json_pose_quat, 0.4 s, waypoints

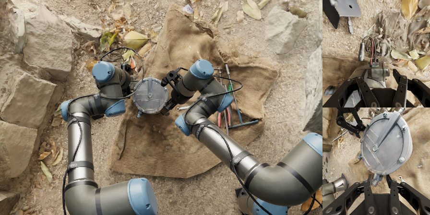R 484 -24 109, -24 49 -84, 44 -72 -55, 50. L 638 98 77, 0 -22 -98, 96 -28 7, 80. Camera 352 33 1439, 11 -3 -99, -25 -97 0
{"right": {"position": [0.484, -0.024, 0.109], "rotation": [0.280, -0.925, -0.252, 0.053], "gripper": 0.050}, "left": {"position": [0.638, 0.098, 0.077], "rotation": [0.088, 0.796, 0.595, -0.063], "gripper": 0.080}}

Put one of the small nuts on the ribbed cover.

{"right": {"position": [0.494, -0.050, 0.151], "rotation": [0.280, -0.925, -0.251, 0.054], "gripper": 0.047}, "left": {"position": [0.639, 0.109, 0.126], "rotation": [0.089, 0.797, 0.595, -0.062]}}
